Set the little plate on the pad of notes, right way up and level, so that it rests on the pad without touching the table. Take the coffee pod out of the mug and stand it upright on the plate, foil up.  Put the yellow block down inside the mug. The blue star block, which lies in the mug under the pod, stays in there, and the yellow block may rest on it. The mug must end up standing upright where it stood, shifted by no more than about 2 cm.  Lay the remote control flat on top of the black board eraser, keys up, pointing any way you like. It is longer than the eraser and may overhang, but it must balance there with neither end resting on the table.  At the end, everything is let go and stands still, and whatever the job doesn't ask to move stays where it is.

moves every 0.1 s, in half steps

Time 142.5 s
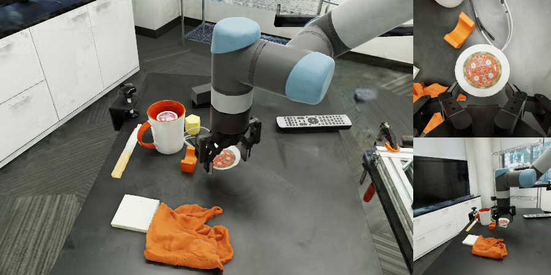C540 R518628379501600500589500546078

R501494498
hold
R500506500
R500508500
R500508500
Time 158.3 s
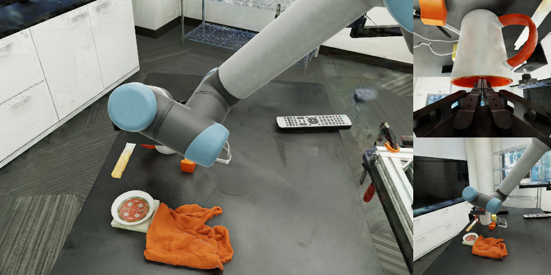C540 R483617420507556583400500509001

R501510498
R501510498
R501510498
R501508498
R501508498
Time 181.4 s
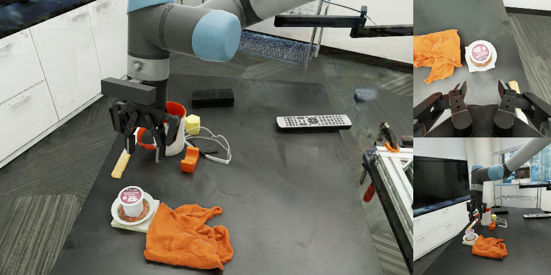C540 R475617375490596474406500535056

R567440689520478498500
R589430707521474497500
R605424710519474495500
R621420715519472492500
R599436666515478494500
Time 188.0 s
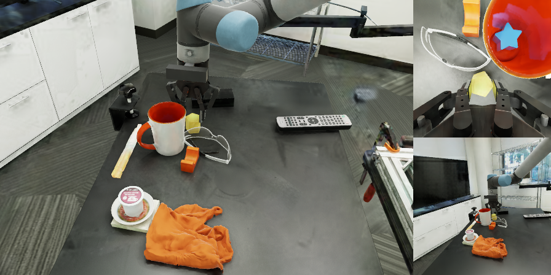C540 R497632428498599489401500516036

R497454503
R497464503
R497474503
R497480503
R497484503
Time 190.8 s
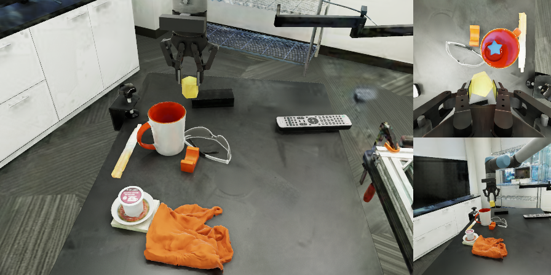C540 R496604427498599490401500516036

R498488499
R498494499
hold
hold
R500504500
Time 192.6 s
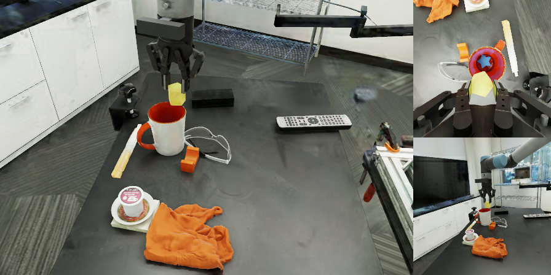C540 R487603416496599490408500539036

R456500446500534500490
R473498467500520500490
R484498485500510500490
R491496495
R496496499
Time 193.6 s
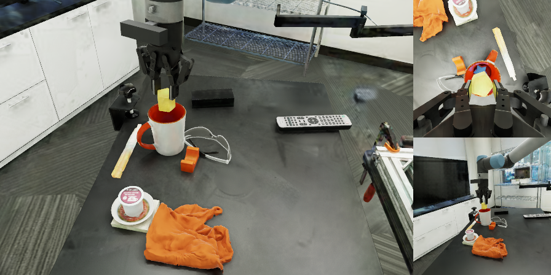C540 R483603411495599491413500549036

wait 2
R500532500
R500590500
R500618500
R503604500
R503576500
R503544500
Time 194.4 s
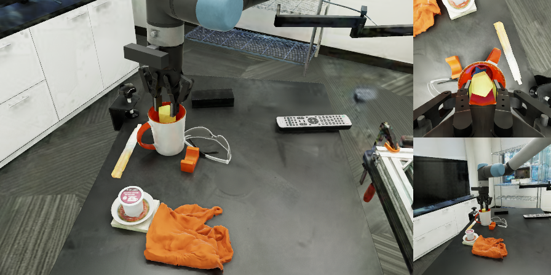C540 R482615411495599491413500549036

R503524500
R503512500
R503508500
R503504500
hold
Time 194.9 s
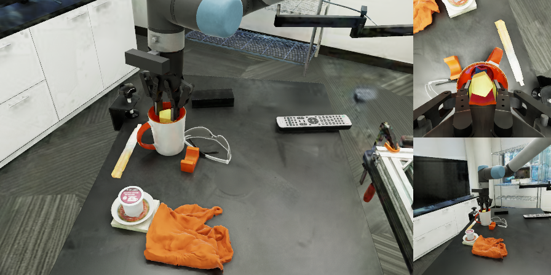C540 R483618411495599491413500549036

hold
hold
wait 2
R500498500500500500514
R500498500500500500508
R500498500500500500508
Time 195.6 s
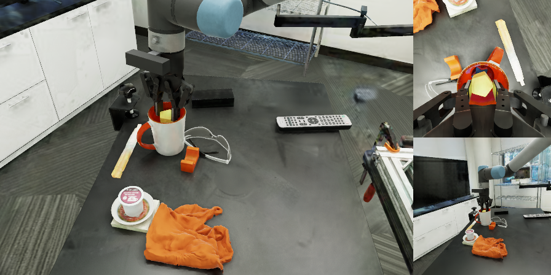C540 R483618411495599491413500549038

R498498499500500500508
hold
hold
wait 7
R500488500
R500476500
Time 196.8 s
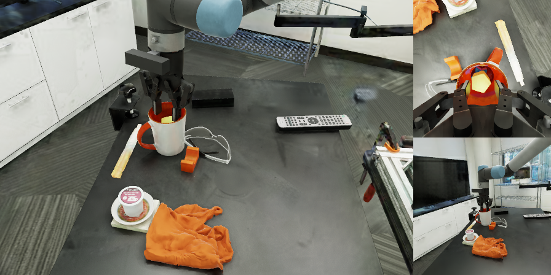C540 R483618411495599491413500549044

R500464500
R500456500
R500450500
R500448500502500501525
R502446501502500501525
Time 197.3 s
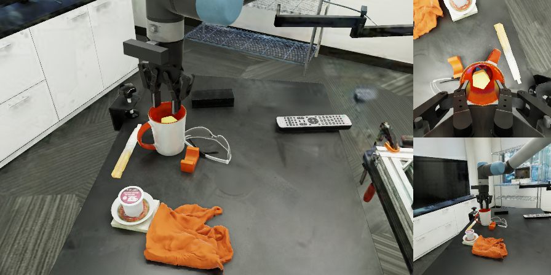C540 R483613411495599490413501549044

R502450501502500501525
R502462501500500500525
R502474501500500500513
R502484501
R502490501
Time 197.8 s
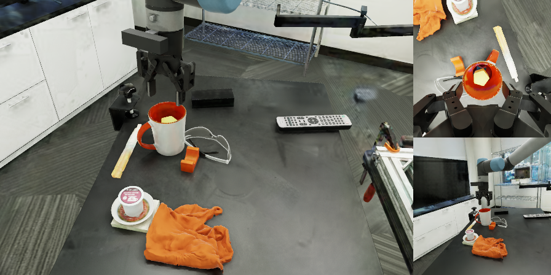C540 R483607411495599491413501549068

R500494503
R500496503
R499496502
hold
hold
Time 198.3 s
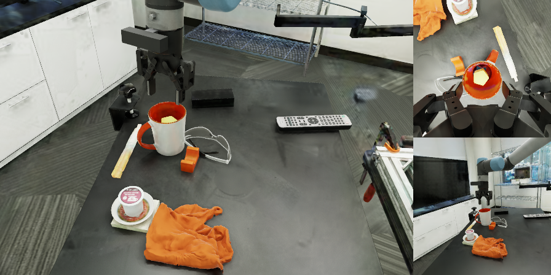C540 R483606411495599491413500549068

R521506515501508498500
R576526552506524489500
R659552599512550482500
R754580638520578470500
R726570618517568473500
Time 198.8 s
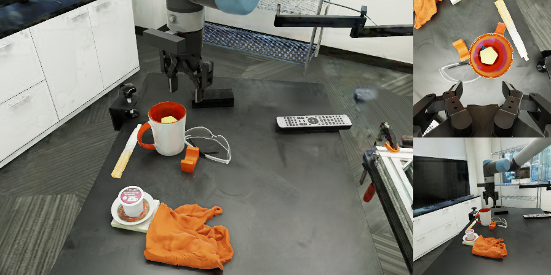C540 R494610419499600494420502560068

R792584617521584465500
R724564580516564474500
R784574570519580467500
R719556545515560476500
R770564533518574468500
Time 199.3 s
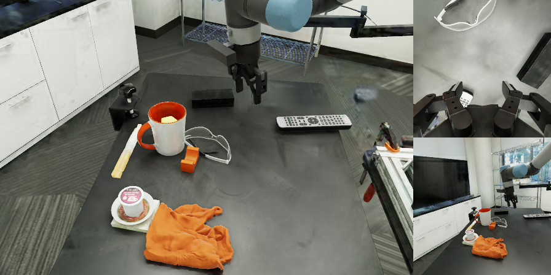C540 R536621435515599502453506588068

R706548517515556476500
R739552502517566473500
R737550485518566471500
R707542478516558474500
R653532478511542480500
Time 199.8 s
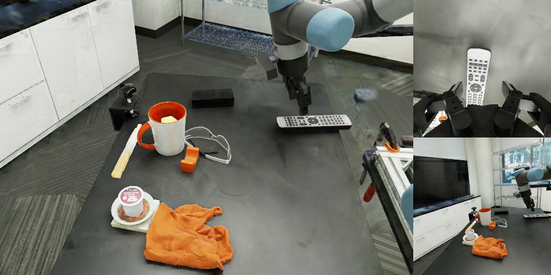C540 R571628436530595503484502599068

R595520482506526487500
R551512488502514494500
R525508492501508496500
R512506495
R505504497
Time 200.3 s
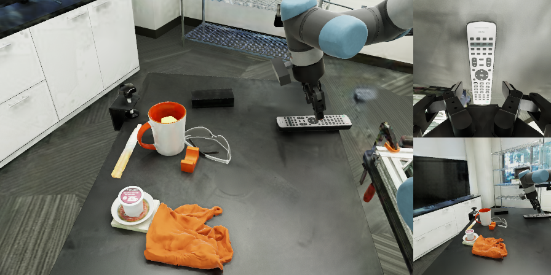C540 R579630434534594502493500600068

R503504497
hold
hold
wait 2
R498510499
R497516500
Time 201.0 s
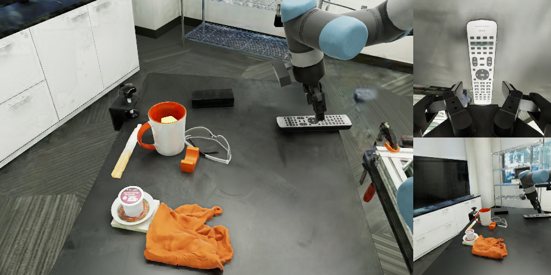C540 R580630434535594502494500600068

R497524500
R497528500
R498534499
R498540499
R498544499
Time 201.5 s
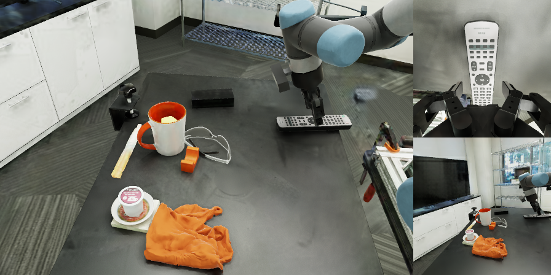C540 R580635434535594502494500600068

R498544499
R498536499
R498528499
R498518499
R498512499
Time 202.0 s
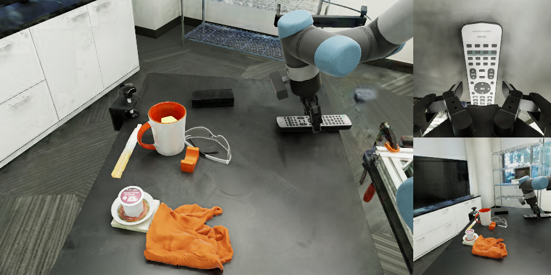C540 R580640434535594502494500600068

R498506499499500502468
R498504499499500502468
R498502499499500502468
hold
R500500500500498500480
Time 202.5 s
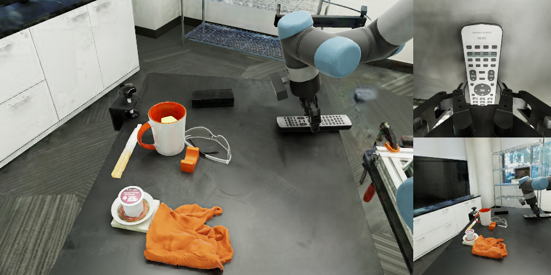C540 R579640434534594502494500600047

R500500500500500500490
R500500500500500500490
R500500500500500500490
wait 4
R500488500
R500476500
R500476500
R499466502
R500460503
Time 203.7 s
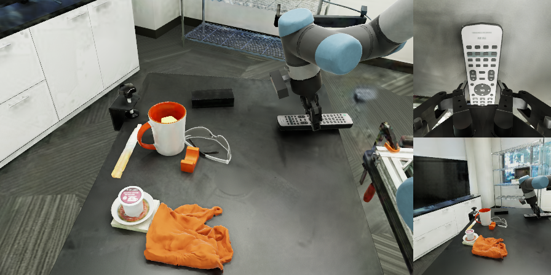C540 R580638434534594501493501600047

R499454504
R499448504
R499446504
R499450504
R499460504
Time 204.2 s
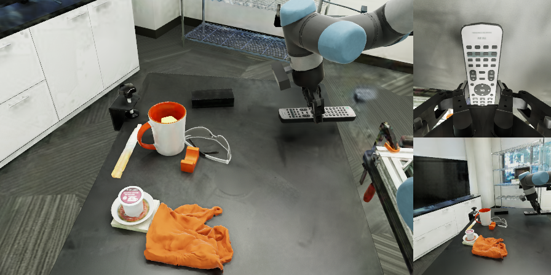C540 R580632433534594501493501600047

R499472504
R498482506
R498486506
R498490506
R499490504
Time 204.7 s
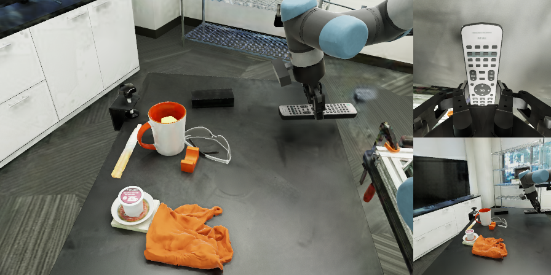C540 R580630433534594501493501600047

R499492504
R499494504
hold
hold
hold
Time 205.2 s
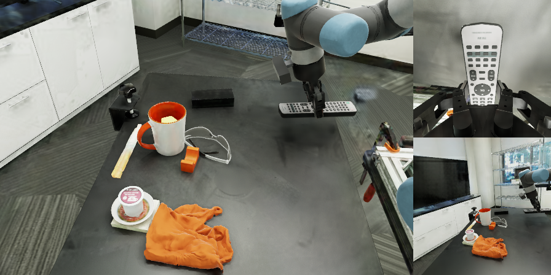C540 R579629434534594502493500600047

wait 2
R488500508500496500490
R451494538499482502490
R397488576499466502490
R332484610499446502490
R267484632499428502490
R302488606500440500490
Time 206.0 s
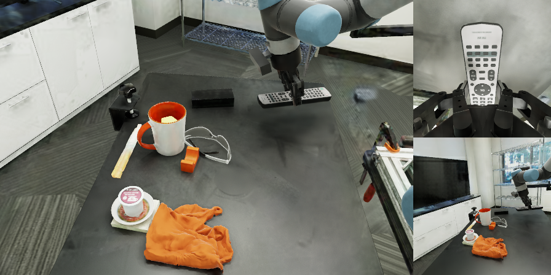C540 R562626447532594509474500597047

R264494602500432500490
R243502587500428497490
R290506563500442497490
R279510552500440497490
R294514533500446497490
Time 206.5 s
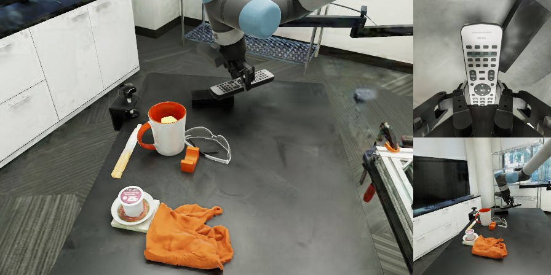C540 R531625459528594519446500584047

R327516521498454499490
R375514511498466499490
R422512503498480499490
R457510499500488500490
R478510498
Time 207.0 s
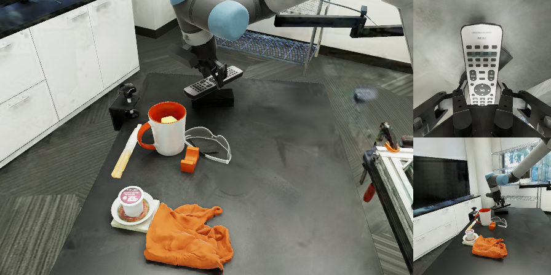C540 R511626462525594524431500572047

R490508497
R495508496
R497508497
R498506496
R500504497
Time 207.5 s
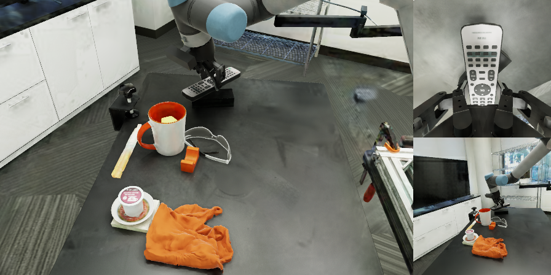C540 R510627462524594524430500572047

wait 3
R503510500
R500530500
R500538500
R500534500
R500524500
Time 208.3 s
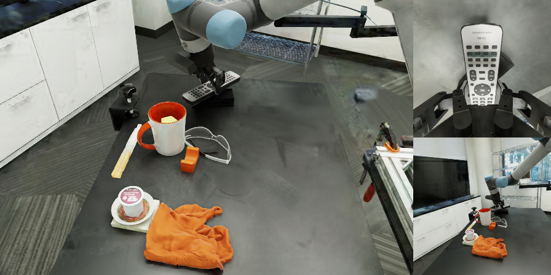C540 R510631462524594524430500572047

R500514500
R500508500
hold
hold
hold
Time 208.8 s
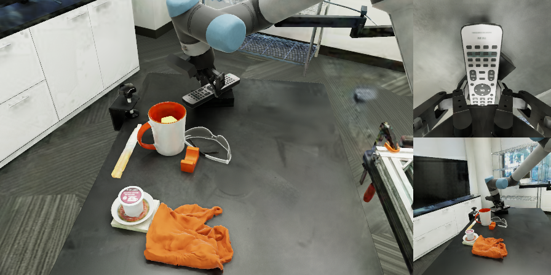C540 R510633462524594524430500572047

hold
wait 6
R499496502500500500516
R499496502500500500516
R499496502500500500516
R499498502500500500516
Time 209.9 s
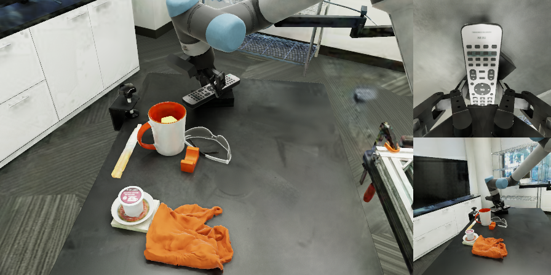C540 R510632462525594524430500572058

R499498502500500500510
hold
hold
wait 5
R501488498500500500523
R501476498500500500523
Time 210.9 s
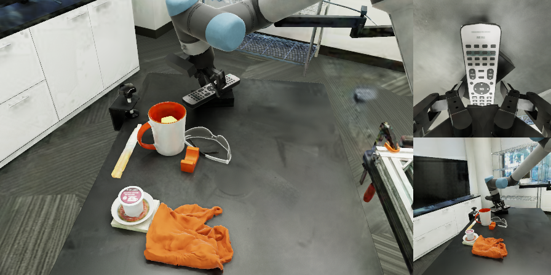C540 R510632462525594524430500572062

R500464500500500500523
R500456500500500500523
R500450500500500500511
R500450500
R500450500
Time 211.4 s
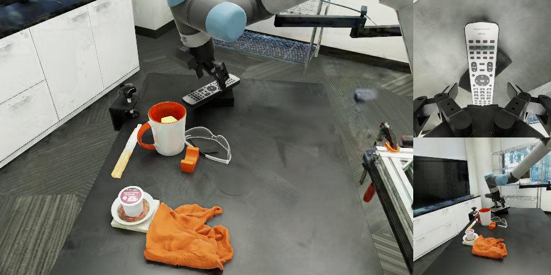C540 R510626462525594523430501572085

R499448502
R499448502
R499446502
R500446500
R500448500
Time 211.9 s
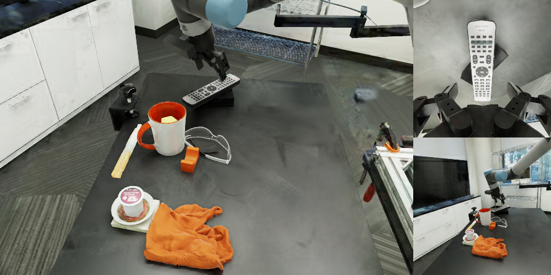C540 R510619462525594523430501572085

R500460500
R500472500
R500482500
R499488502
R499492502
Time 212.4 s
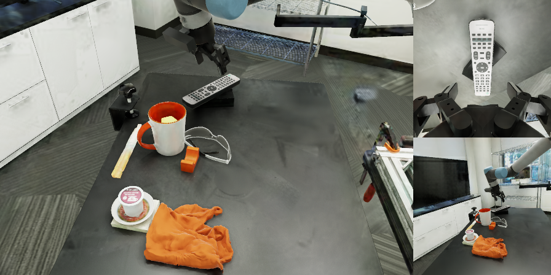C540 R510615462525594523430501572085

hold
hold
hold
hold
hold
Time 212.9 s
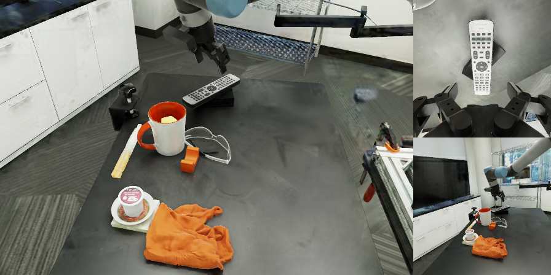C540 R509614462525594524430500572085

hold
hold
hold
hold
hold
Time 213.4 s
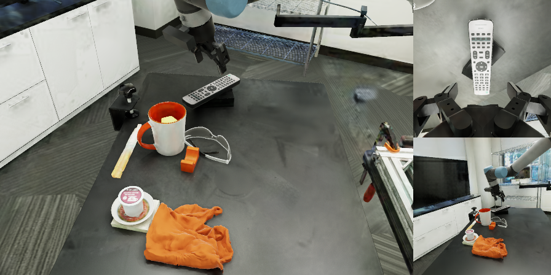C540 R509614462525594524430500572085

R501504498
R501504498
R501504498
hold
hold
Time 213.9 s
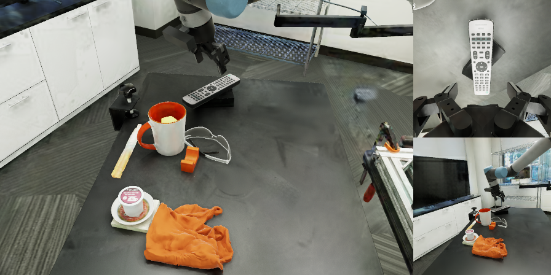C540 R509614462525594524430500572085

done
